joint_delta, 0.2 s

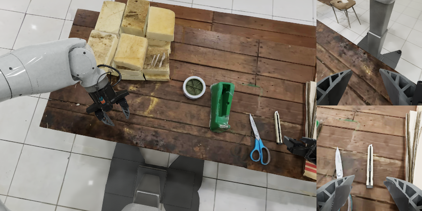R joints 11 14 -27 -100 71 41 15, 367 -495 93, 49 8 -87, 15 -99 0, 59. L joints 155 52 -121 -88 -50 -39 -67, 312 156 112, -51 -39 -77, -61 79 0, 49. Camera 247 -2 763, 22 4 -98, 19 -98 0

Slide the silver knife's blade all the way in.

done
